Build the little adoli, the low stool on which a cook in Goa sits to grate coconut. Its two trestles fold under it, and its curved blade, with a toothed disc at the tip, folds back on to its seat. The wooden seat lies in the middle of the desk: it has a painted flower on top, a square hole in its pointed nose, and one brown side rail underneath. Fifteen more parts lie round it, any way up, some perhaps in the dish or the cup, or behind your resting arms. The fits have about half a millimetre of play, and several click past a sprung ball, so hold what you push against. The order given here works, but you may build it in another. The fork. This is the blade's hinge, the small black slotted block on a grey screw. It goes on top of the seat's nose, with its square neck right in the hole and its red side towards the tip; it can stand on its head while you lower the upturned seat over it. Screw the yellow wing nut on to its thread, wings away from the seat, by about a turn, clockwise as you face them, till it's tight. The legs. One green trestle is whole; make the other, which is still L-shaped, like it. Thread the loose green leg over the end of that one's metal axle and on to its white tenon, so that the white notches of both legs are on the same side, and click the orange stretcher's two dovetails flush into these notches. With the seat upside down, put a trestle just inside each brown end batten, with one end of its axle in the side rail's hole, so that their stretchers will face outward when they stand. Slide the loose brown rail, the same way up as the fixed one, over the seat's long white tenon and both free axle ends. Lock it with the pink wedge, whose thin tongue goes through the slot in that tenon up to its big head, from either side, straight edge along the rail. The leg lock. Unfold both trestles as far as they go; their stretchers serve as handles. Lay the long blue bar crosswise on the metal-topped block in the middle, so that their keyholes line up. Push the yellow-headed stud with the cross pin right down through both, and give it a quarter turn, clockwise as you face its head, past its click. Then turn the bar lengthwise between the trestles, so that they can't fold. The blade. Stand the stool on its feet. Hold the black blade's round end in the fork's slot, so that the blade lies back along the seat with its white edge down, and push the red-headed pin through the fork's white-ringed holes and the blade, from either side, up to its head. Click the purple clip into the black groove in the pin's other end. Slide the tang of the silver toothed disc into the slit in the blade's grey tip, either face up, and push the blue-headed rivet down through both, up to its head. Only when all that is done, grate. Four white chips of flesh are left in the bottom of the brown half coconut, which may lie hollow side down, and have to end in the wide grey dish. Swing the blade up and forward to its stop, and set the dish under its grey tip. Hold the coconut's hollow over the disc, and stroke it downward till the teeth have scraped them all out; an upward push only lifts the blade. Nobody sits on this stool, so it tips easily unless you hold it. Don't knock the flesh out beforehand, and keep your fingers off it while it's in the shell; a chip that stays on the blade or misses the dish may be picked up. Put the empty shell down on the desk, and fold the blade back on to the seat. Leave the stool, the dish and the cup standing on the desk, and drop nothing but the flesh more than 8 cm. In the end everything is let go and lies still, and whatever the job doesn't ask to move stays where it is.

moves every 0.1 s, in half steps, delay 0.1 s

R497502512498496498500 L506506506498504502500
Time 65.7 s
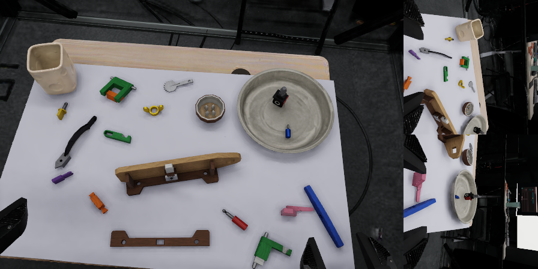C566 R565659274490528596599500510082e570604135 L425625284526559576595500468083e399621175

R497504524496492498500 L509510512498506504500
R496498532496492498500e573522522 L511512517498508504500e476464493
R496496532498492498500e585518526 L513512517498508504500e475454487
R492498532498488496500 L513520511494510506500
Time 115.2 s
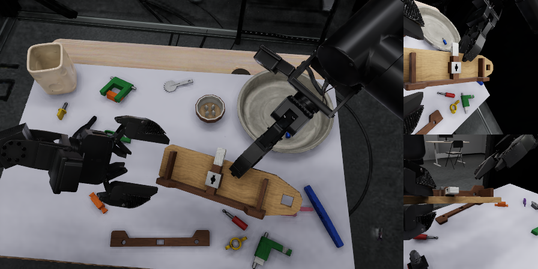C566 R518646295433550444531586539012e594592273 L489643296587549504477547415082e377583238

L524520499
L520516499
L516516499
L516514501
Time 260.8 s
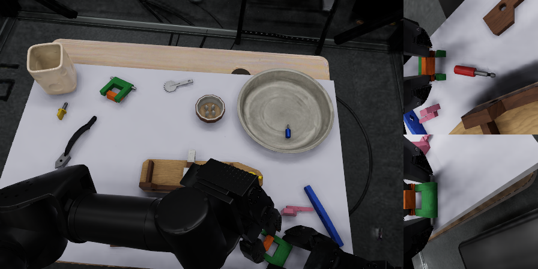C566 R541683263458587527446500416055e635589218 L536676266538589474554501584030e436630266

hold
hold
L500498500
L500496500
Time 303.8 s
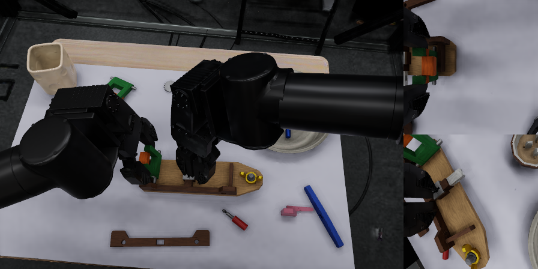C566 R498667300496596473581487443006e573575280 L474669308526596498508500600055e398611259

hold
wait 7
R500504500502498500500
R500510500
R502514500
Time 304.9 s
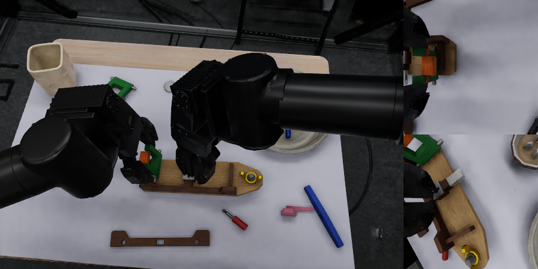C566 R498667300496596474581488443006e573575280 L474669308526596498509500600055e398611259

R502512500
R502510500
R502508500
R502508500
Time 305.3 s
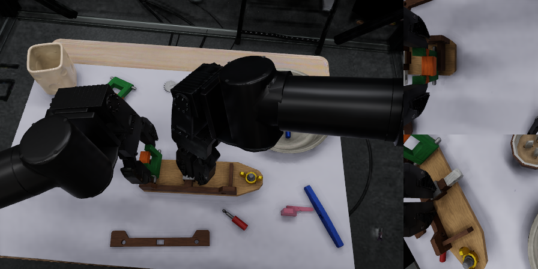C566 R498669300496596474582488443006e573576280 L474669308526596498509500600055e398611259

R502508500
R502508500
R502508500
R502508500
R502508500
R502508500
R502508500
R502508500
R504508500
R504508498
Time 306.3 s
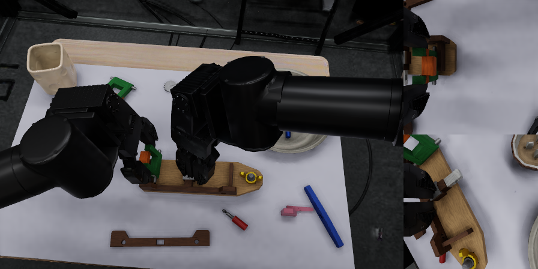C566 R498669300496596474582488444005e573576281 L474669308526596498509500600055e398611259

R504510498
R504510498
R504510498
R504510498
R504510498
R504510498
R504510498
R504510498
R504510498
R504512498
R506512498
R506512498
R506512498
R506512498
R506512498
R506512498
R506512498
R506512498
R506512498
R506512498 L500500496
R506512498 L498502494500498500490
R506512498 L496502492500496498490
R506512498 L496502494
R506512498 L496502496
R506512498
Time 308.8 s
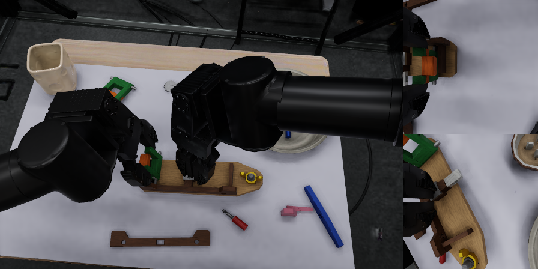C566 R498669300496596474582488444005e573576280 L474669307528596498507500600055e398612258

R506512498
R506512498
R506512498
R506512498
R506512498
R506512498
R506512498 L498498500502500502490
R506512498
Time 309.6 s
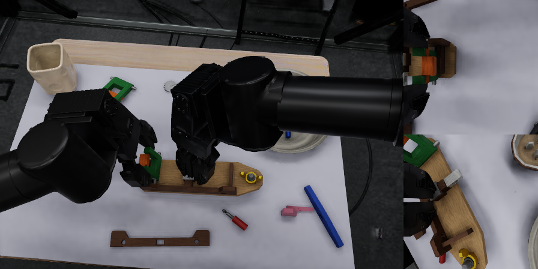C566 R498669300496596474582488444005e573576280 L474669307527596499507499600055e397612257

R506512498
R506512498
R506512498
R506512498
R506512498
R506512498
R506512498
R506512498
R506512498
R506512498 L500500498
R506512498 L500500496
R506512498 L500500494
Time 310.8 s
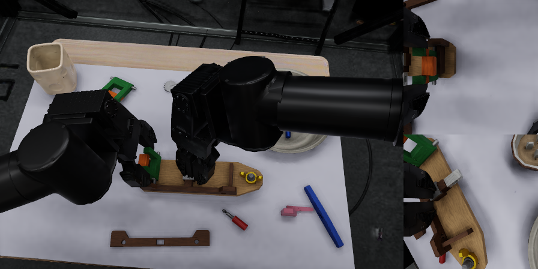C566 R498669300496596474582488444005e573576280 L474669307527596499507499600055e397612258

R506512498 L500502494
R506512498 L500502494
R506512498 L500502492
R506512498 L501502490502500500490
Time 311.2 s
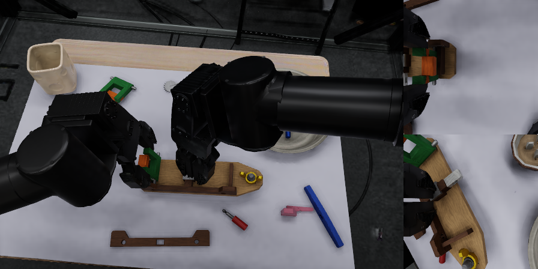C566 R498669300496596474582488444005e573576280 L474668306526596500507498600055e397612257

R506512498 L500500500
R506512498
R506512498
R506512498
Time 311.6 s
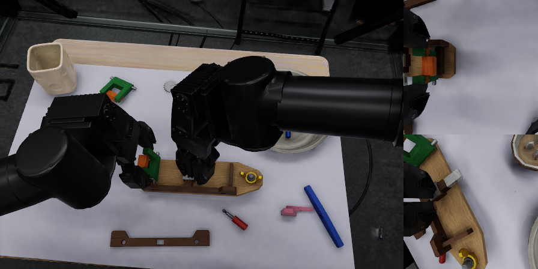C566 R498669300496596474582488444005e573576280 L474668306526596501507497600055e397612257

R506512498
R506512498 L502500502
R506512498 L502500504
R506512498 L502500506
R506512498
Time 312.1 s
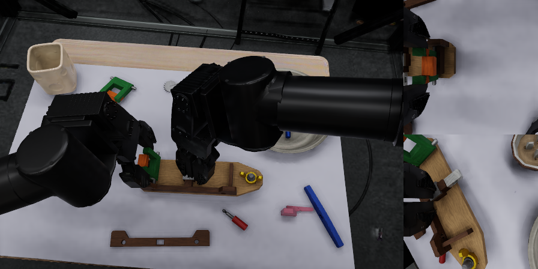C566 R498669300496596474582488444005e573576280 L474668307526596501507498600055e397612257

R506512498
R506512498
R506512498
R506512498
R506512498
R506512498
R506512498
R506512498 L502502500
R506512498 L504502500
R506512498
R506512498
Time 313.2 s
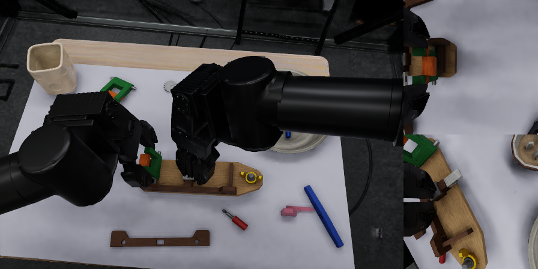C566 R498669300496596474582488444005e573576280 L474669307526596500507498600055e397612258

R506512498
R506512498
R506512498
R506512498
R506512498
R506512498
R506512498
R506512498 L500500498
R506512498 L500500496
R506512498 L500500494
R506512498 L498502494
R506512498 L496502492
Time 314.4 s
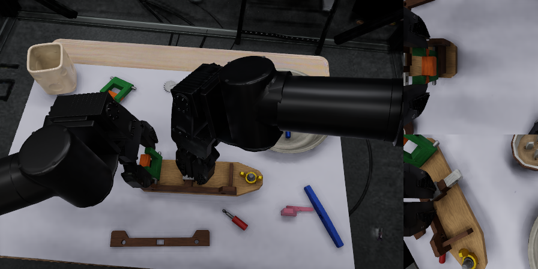C566 R498669300496596474582488444005e573576280 L475669306527596501507497600055e397612258

R506512498 L496500492
R506512498 L499500490
R506512498 L500500492e498510492
R506512498 L500500494e500510492
